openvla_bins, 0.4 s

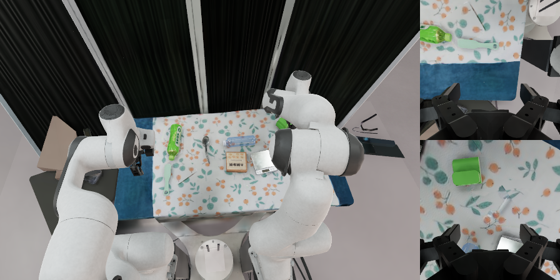R 369 -85 1210, 4 51 86, 50 73 -46, 85. L -272 91 949, 1 52 85, 9 85 -52, 85. Camera 1174, -2 -51 -86

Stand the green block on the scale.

143 115 154 128 123 118 255 128 128 128 128 128 128 255
